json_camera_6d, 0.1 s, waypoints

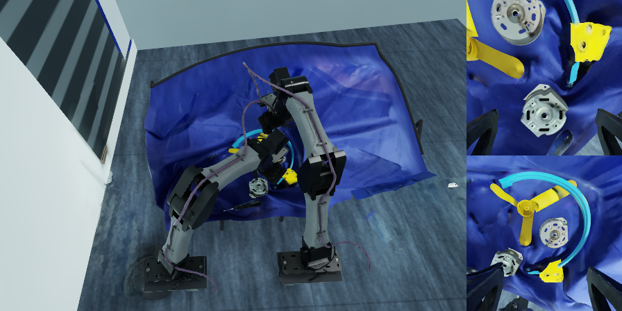R 148 -104 948, -8 34 94, 87 -44 23, 75. L 128 54 980, 23 26 94, 74 58 -34, 85. Camera 992, -1 -51 -86
{"right": {"position": [0.148, -0.104, 0.948], "rotation": [-0.494, -0.832, 0.254, 0.866, -0.442, 0.234], "gripper": 0.075}, "left": {"position": [0.128, 0.054, 0.980], "rotation": [0.632, -0.773, 0.055, 0.739, 0.580, -0.344], "gripper": 0.085}}

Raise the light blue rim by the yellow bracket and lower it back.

{"right": {"position": [0.146, -0.104, 0.948], "rotation": [-0.500, -0.830, 0.247, 0.861, -0.448, 0.240], "gripper": 0.074}, "left": {"position": [0.153, 0.057, 0.985], "rotation": [0.644, -0.764, 0.042, 0.724, 0.591, -0.356], "gripper": 0.085}}
